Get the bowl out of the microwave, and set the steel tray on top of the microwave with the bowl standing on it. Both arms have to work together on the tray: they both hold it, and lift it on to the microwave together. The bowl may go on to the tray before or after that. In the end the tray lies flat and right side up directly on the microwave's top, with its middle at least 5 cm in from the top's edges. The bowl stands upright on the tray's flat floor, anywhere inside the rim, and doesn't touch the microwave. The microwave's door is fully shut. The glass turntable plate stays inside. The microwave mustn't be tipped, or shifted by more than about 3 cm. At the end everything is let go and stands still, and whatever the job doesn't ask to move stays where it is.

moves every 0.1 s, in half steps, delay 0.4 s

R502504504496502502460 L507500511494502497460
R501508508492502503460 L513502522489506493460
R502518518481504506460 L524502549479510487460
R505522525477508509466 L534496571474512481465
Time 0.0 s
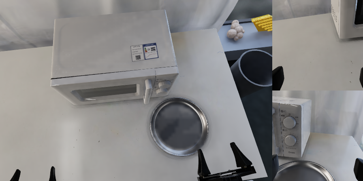C570 R559643261481510598598498519099 L414658242486534593599513510100

R504528535470510515480 L559502596473518473478
R503532543466512518494 L579512610472522466493
R500536546463512520500 L606522604478522467500
R498538548461514520500 L622526591486522468500
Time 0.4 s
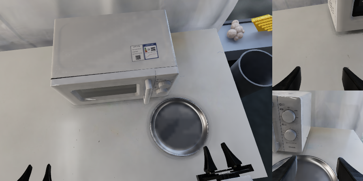C570 R559648262483521596598501518037 L417661247492548587599510504039

R504550551463516520500 L634528579489520471500
R512560552465520522500 L638526571491516475500
R525570545471526521500 L639526567491510477500
R524542531484514516500 L591516545495504487500
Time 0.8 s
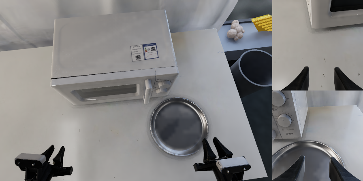C570 R559655268485539591599512511032 L430664261511561579599495491032

R529538526490512515500 L591518545497504488500
R520532515490504513500 L561512532499504492500
R528552505484502518500 L586516537497504490500
R538568499477504521500 L612522544495506487500
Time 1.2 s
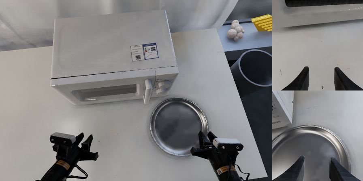C570 R561668275491558581597525493032 L454671273527565570596479482032

R543570493477506525500 L637530551496508485500
R541562491479504526500 L643532552494506483500
R535542492487502521500 L645534550494506483500
R529528497492500515500 L645536548494506483500
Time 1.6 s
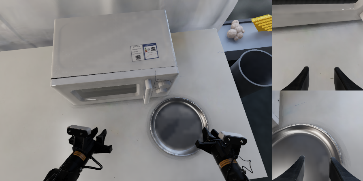C570 R568675277491563577594531485032 L467676278532566567595475479032

R514512500497498510500 L630534542496504485500
R506504503 L616530536496504485500
R502500504 L589522527497502490500
R502498504 L570518519497502492500
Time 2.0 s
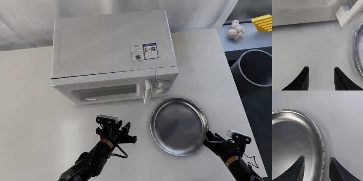C570 R575685275485570569588541476032 L491683287541566563591467476032

R502498504 L541512507497502496500
R502498504 L522506501
R502498504 L510502499
L508500499
